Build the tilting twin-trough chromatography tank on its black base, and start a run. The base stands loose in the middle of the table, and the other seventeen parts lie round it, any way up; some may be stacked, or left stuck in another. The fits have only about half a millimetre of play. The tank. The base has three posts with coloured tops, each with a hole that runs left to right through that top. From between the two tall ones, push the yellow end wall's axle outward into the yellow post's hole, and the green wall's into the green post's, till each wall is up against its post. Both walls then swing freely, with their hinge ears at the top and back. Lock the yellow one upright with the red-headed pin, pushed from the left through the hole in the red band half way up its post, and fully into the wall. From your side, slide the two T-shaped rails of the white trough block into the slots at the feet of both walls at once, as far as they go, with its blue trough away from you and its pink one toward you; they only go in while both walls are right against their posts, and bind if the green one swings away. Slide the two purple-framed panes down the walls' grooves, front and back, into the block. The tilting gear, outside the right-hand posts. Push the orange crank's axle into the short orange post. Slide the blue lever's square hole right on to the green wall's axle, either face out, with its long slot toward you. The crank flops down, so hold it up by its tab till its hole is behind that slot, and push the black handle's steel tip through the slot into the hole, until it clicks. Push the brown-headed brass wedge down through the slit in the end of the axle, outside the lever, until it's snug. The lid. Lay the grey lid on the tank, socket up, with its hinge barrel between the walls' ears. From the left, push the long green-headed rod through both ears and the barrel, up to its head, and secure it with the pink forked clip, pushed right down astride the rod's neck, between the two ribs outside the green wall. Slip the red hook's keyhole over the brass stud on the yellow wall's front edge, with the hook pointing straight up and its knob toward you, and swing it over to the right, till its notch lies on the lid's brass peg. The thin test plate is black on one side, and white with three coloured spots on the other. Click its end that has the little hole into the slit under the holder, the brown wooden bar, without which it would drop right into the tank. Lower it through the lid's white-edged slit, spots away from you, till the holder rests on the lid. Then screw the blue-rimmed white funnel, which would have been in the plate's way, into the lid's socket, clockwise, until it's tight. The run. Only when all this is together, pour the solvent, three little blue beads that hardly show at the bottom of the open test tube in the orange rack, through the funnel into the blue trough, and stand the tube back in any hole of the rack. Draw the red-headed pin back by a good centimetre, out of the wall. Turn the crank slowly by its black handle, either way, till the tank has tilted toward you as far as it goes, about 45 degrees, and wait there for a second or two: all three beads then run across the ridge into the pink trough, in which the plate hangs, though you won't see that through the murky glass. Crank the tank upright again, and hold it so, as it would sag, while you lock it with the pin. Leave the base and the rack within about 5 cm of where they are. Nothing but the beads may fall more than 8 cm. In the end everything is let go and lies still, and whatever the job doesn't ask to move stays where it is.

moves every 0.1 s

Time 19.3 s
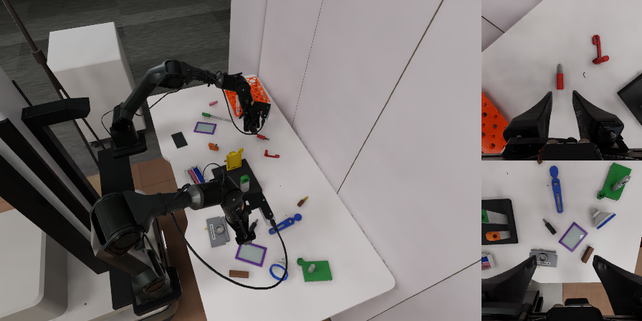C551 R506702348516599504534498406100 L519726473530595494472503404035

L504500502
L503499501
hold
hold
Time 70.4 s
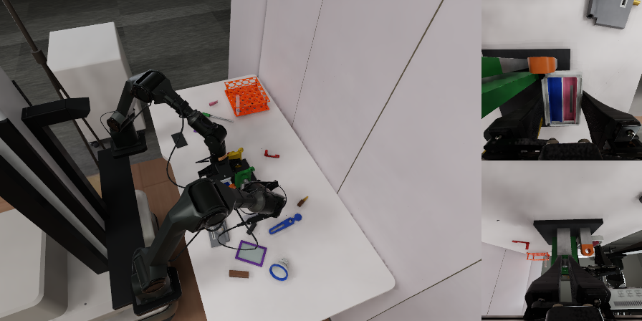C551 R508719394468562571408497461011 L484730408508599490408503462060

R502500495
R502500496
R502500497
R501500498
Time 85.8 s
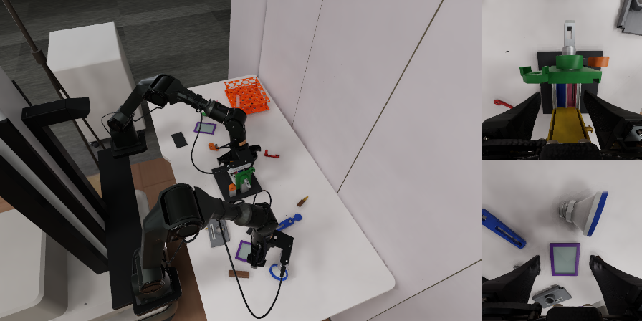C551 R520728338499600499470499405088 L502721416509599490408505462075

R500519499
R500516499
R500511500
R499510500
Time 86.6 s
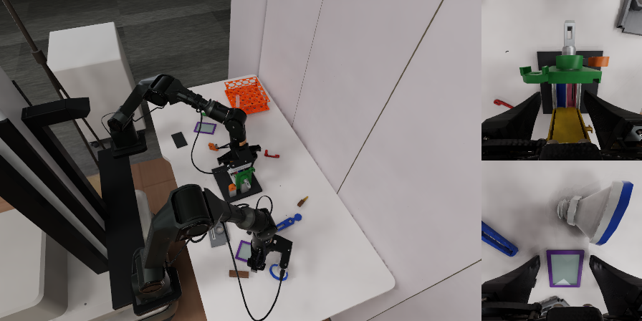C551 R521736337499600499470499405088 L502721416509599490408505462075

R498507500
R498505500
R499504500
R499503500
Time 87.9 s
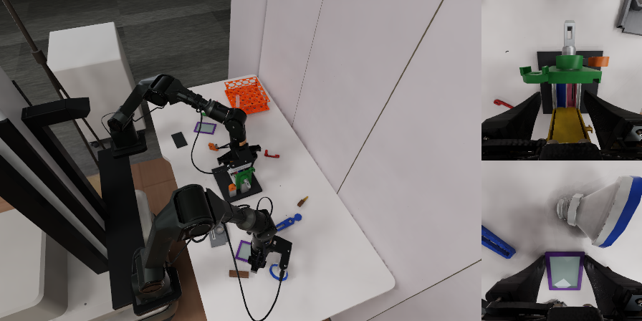C551 R520737337499600499470499405068 L502721416509599490408505462075

R499500500500500501460
hold
hold
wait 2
R499490501 L506475497498500494460
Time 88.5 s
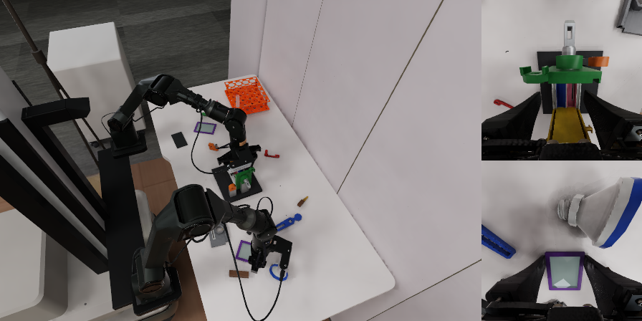C551 R520737337499600499470499405068 L502720416510599490408505462068

R499480501 L512450494495500488460
R488479500503513504490 L514430488492498484460
R479479499505524507490 L513423483489497482479
R469485500508536511490 L505428470482492486491
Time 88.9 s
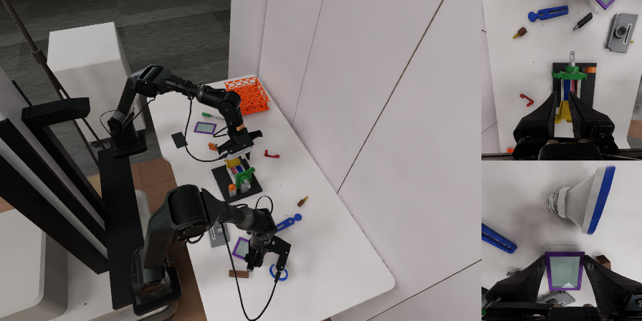C551 R518734337495600501462499407068 L505703414523596484410515460021

R461490501509542514490 L497433457476488489500
R459491504509545516490 L489443443468482496500
R461489507509545516490 L482451435464479502500
R464487510509545517490 L478461435461477509500
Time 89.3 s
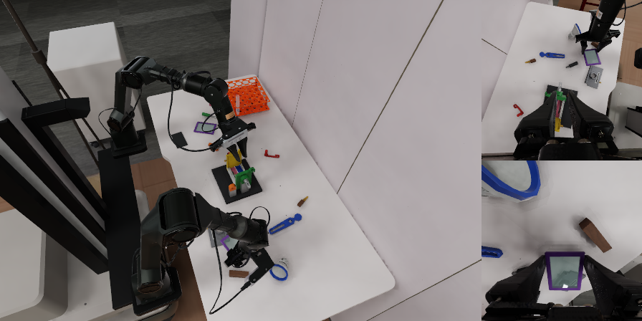C551 R503732337481597517421495439068 L501681396535584458422502438020

R466486512509545518490 L476466437460476513500
R468485514509545519490 L477472443461475518500
R470484515509545519490 L479475448462474521500
R473482517509544520490 L481483455465474525500
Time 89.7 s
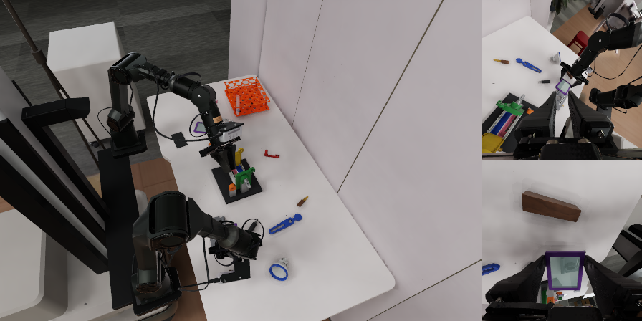C551 R493730340475591534404482478068 L494674380534571438442464427020

R476481518509543521490 L483490460467474528500
R480479519509543522490 L486511466472474531500
R482479519510543522490 L488528471476474534500
R486478519511543523490 L491549481487480530500
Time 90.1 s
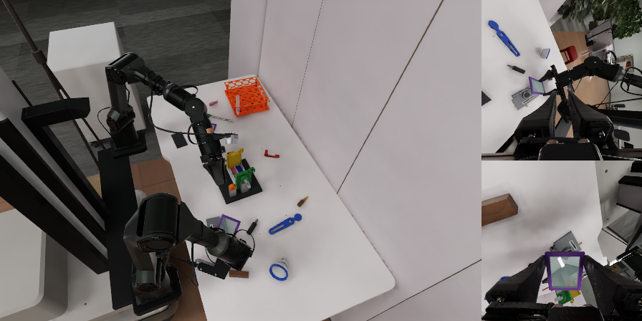C551 R485725346478580556413458526068 L487676368532560427488426434020

R488477520512542523490 L494566488496486526500
R493482515508529516490 L494579495504493521500
R496487509505515509490 L493584499508496519500
R497492504503505503490 L495558499506499512500
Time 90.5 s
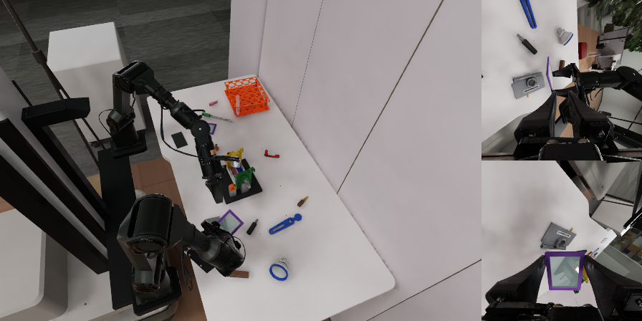C551 R483721350484573567432443546068 L485699367523568431513427432020

R497493503502502501490 L498531499504499506500
R496494503 L500511498
R496494503 L501504498
R496496503 L501504498
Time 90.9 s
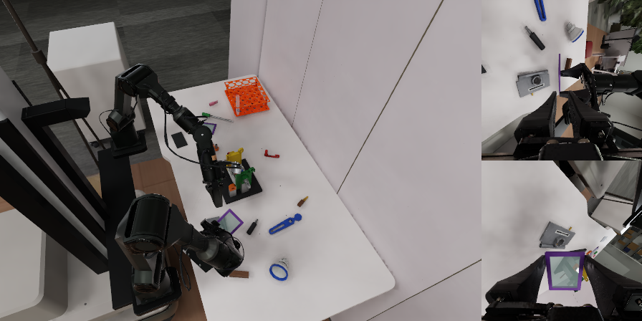C551 R482720350485572568432443546068 L484703367521570432517429432020

R498497502 L501504498
R499498501 L501504498
L501503499
hold
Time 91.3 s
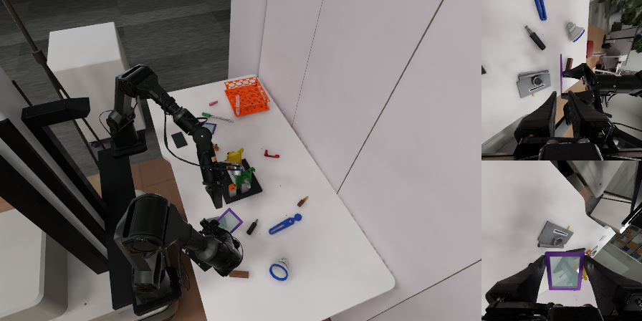C551 R482719351485572568433442546068 L484704366521571433516430431020

hold
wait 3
L503506494
L505510490500501499500
L506513488
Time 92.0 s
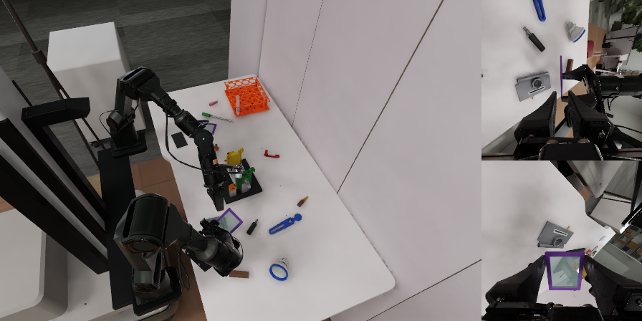C551 R482719351485572568433442546068 L485706365521571433515430430020

L505511489
L504508491
L503504494
L502502494
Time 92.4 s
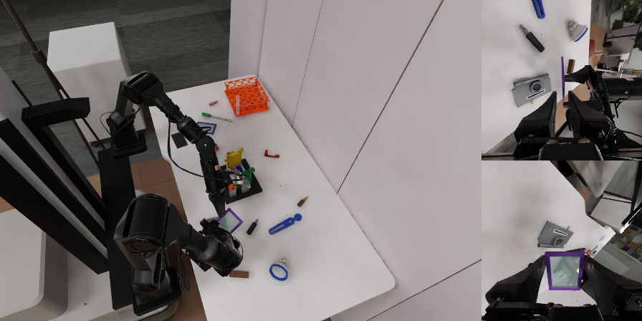C551 R482719351485572568433442546068 L486710362521571433514430430020

L502503494499500500500
L502504493
L502505493
L502503494
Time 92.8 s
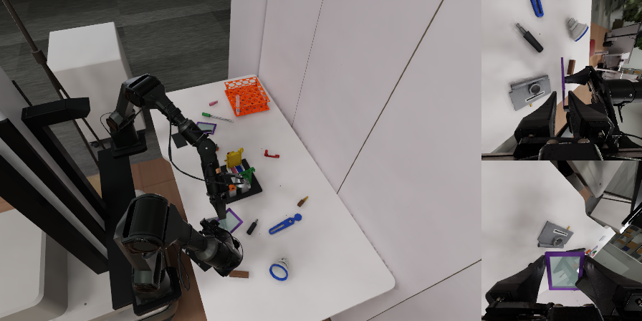C551 R482719351485572568433442546068 L487712360521571433513430430020

L501501496
L501499498
L501499499
L501499499
L500499499
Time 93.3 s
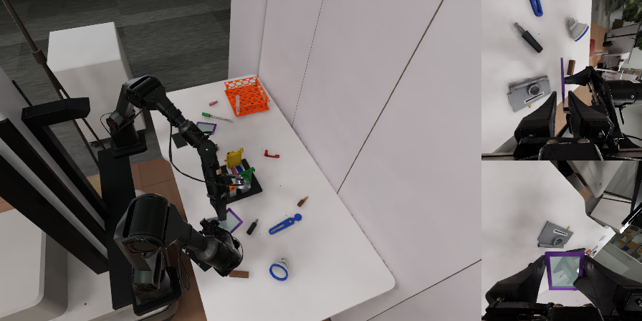C551 R482719351485572568433442546068 L487712360521571433513430430020

hold
L500499499499499500480
L500499500500500500480
L500500500500500500493
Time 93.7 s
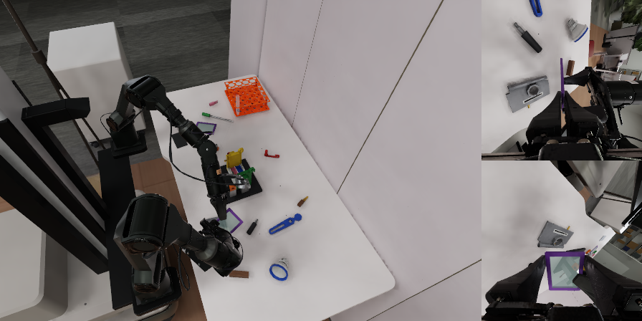C551 R482719351485572568433442546068 L488712359521571433514429430004

hold
hold
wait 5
R500500500500500500514
R500500500500500500512
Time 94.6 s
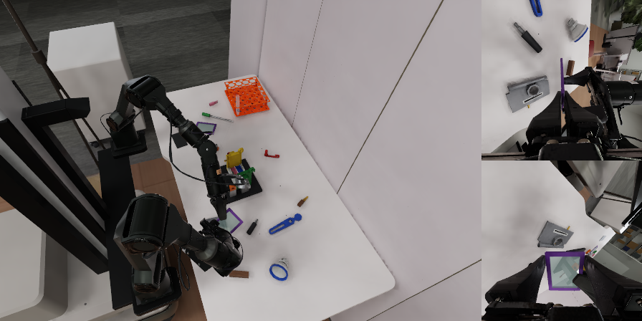C551 R482719351485572568433442546074 L488712359521571433514429431004

R500500500500500500510
hold
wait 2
R501493493
R503486486
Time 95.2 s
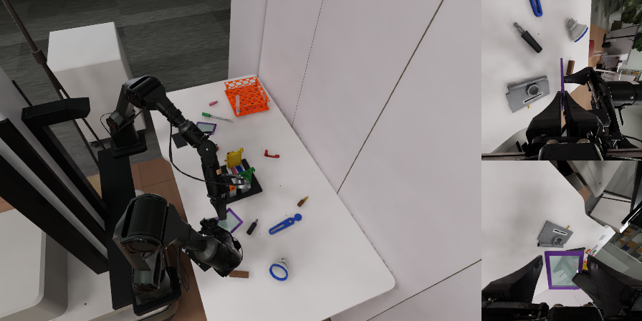C551 R482718350485571569433441546079 L488712359521571433514429431004

R503488488
R503493492
R503498496
R504499498
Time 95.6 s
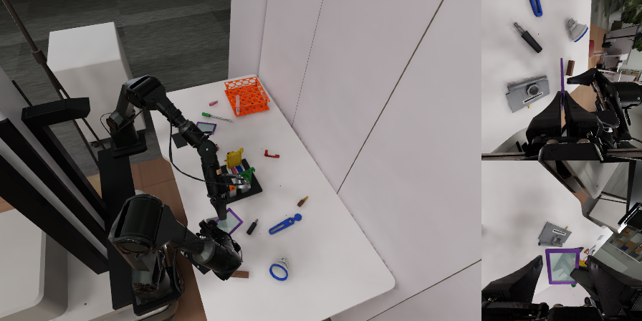C551 R481716348484571568433441545079 L488712359521571433514429431004

R504499498
R504499498
R503499498
R502500499
hold
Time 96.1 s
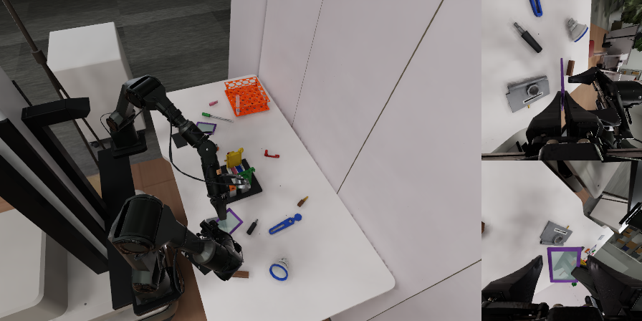C551 R482715347485571568433442546079 L488712359521571433514429430004

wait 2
L501495526501493507496
L502490553502486514496
R498503500497486491500 L500483571500477525496
R496506500494472483500 L499475577498472531496
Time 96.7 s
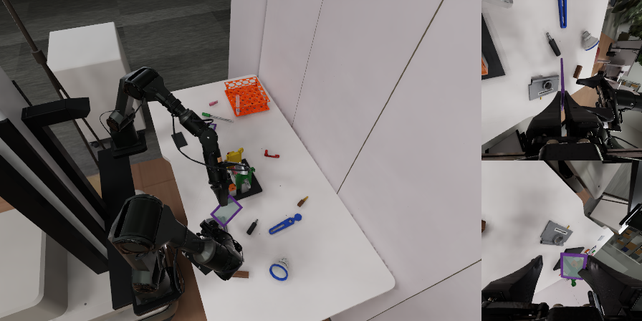C551 R482716347483573567428444542079 L488709375520575437536435433004

R496508500492460475500 L500466556492469535496
R498510499491456472500 L502461537488467537496
R502509500492455471500 L508455518486464536496
R505507500494455471500 L515450510486462533496
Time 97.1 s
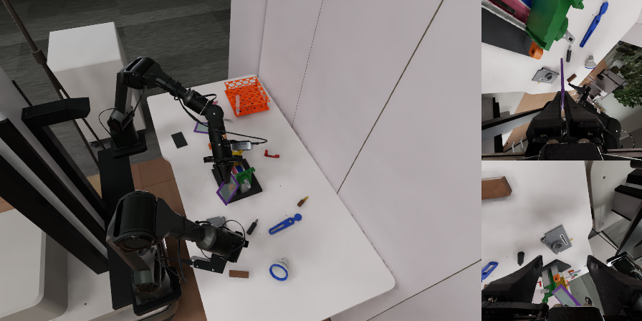C551 R482718347476583550405470505079 L491698387514575435579452462004

R508505502495455471500 L520450514489458530496
R510503503495454471500 L521454521491456529496
R513501506495454471500 L517466536497455528496
R515499508496453471500 L513477548502455528496
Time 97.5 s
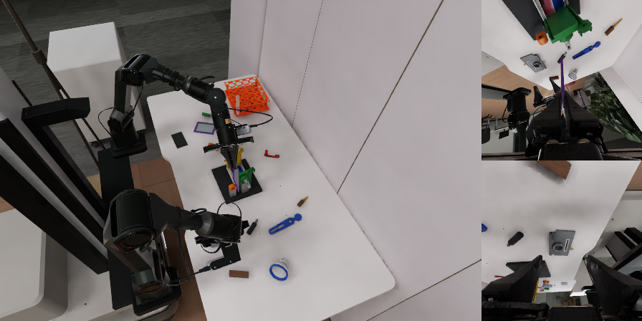C551 R484719347479591537407493463079 L497687392520575437597476502004

R516496511496453472500 L499499561511463526496
R518494513497453472500 L488516568517471525496
R518492517498453472500 L485524552514484518496
R519490520498453472500 L488525533509491511496
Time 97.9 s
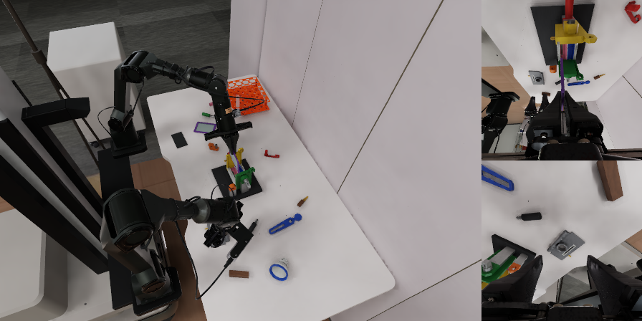C551 R490717352490597524445514418079 L496691412516589457594500534004

R519487524498453471500 L493515515504496505496
R518484527498453471500 L497507505501498502496
R517481530499453471500 L500501503
R515479533499452471500 L501500502
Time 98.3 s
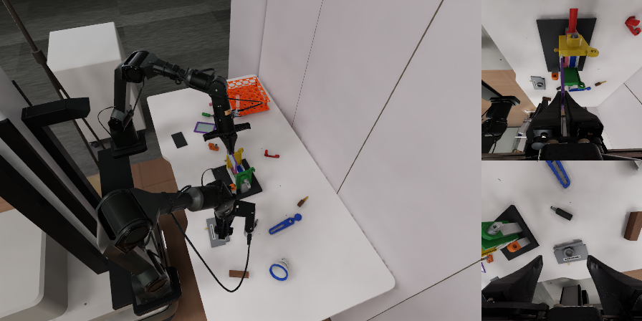C551 R495712360506598520497520402079 L494693414514590459594502535004

R513477537499452471500 L501500502
R511474540499452471500 L501500502
R507471543500453471500
R504469545501453470500
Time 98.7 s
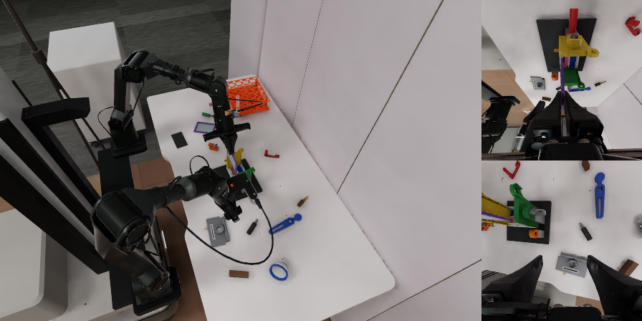C551 R497705373521595525551511415079 L494694414514590459594502535004

R500466547501453469500
R496464549501453469500
R491460551501454468500
R487458551502454468500
